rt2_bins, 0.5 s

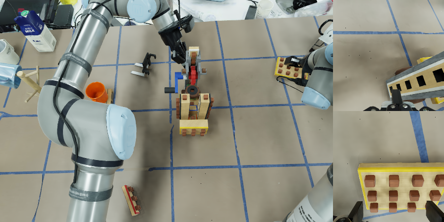R 700 -540 47, 47 -18 -87, 35 94 0, 84. L 686 -74 105, -50 -42 -76, -87 27 41, 0. Camera 177 -20 802, 42 4 -91, -2 -100 -5

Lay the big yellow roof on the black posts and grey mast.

0 131 126 122 128 128 128 10 128 128 128 128 128 128 255
